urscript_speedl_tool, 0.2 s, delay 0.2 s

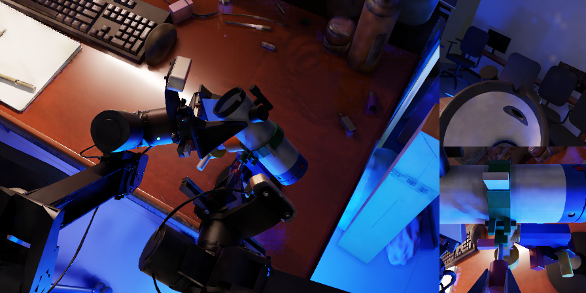R 3 656 298, 20 33 92, 62 69 -38, 14. L 13 610 388, 97 -22 2, -8 -42 -90, 56. Camera 879, -3 88 48, 100 3 0

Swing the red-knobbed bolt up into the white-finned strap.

speedl(in_tool([0.000, 0.000, 0.000, 0.01, -0.02, -0.02]), a=5) # right
rq_move(223) # right
speedl(in_tool([0.000, 0.000, 0.000, 0.00, 0.00, 0.00]), a=5) # left
rq_move(210) # left
